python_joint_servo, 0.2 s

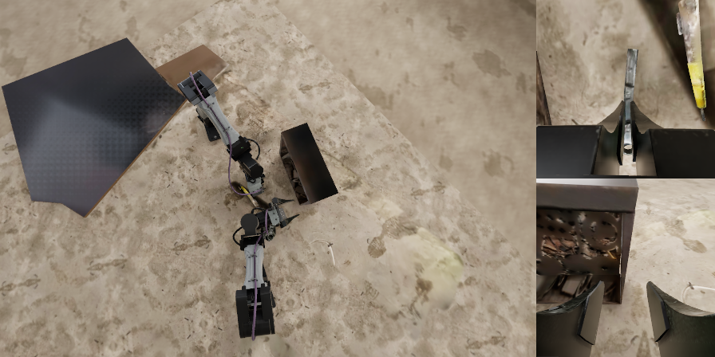R joints 78 85 30 53 76 1, 223 -142 191, 100 3 -1, 3 -100 1, 55. L joints -71 100 53 -10 0 19, 135 45 32, 18 -52 -84, -98 -6 -17, 6. Camera 106 -180 1070, 7 20 -98, 95 -32 0
right.servo_j([1.363, 1.479, 0.517, 0.929, 1.333, 0.017])
right.gripper.move(0.055)
left.servo_j([-1.236, 1.740, 0.918, -0.172, 0.007, 0.324])
left.gripper.move(0.006)

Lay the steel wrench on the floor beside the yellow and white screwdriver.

right.gripper.move(0.054)
left.servo_j([-1.236, 1.762, 0.867, -0.098, 0.007, 0.323])
left.gripper.move(0.000)
